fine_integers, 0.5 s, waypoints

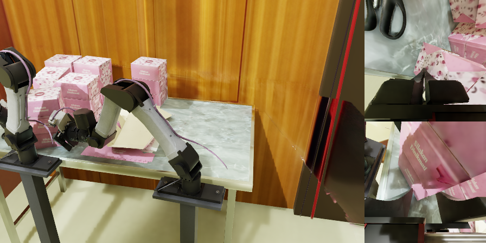R 153 261 42, 24 96 -18, 86 -12 49, 65. L 123 400 58, 58 -20 -79, 64 -49 59, 0. Camera -822 -501 760, 84 23 -50, 26 -97 0
15349,26099,4201,-12566,-16666,-16039,6501,12343,40049,5832,22876,12222,6022,0

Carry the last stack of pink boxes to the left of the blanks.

15988,25170,4104,-12882,-16676,-16173,6428,11830,40071,5640,23084,12289,5923,0
